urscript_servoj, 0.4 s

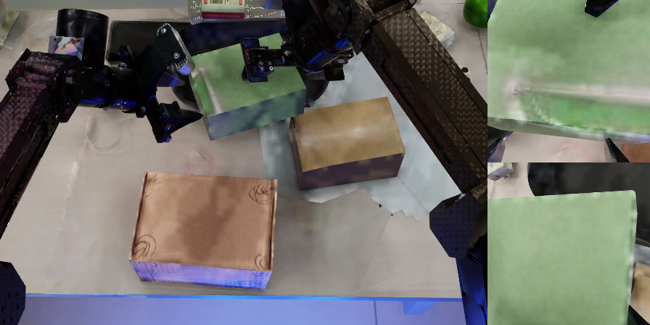R joints 19 126 133 -71 -22 15, 460 -66 201, 23 48 -85, 23 -87 -44, 88. L joints -15 117 104 -45 38 46, 457 64 182, 23 -71 -67, -95 -31 0, 67. Camera 1 0 851, 45 -1 -89, -11 -99 -4
servoj([0.3393, 2.2078, 2.3236, -1.2417, -0.3791, 0.2603]) # right
rq_move(0) # right
servoj([-0.2590, 2.0374, 1.8179, -0.7775, 0.6599, 0.7997]) # left
rq_move(62) # left

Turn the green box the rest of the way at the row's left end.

servoj([0.5886, 2.3175, 2.3636, -0.9572, -0.3989, 0.6348]) # right
servoj([-0.0645, 2.3509, 2.2533, -1.3468, 0.8867, 1.4170]) # left
rq_move(65) # left
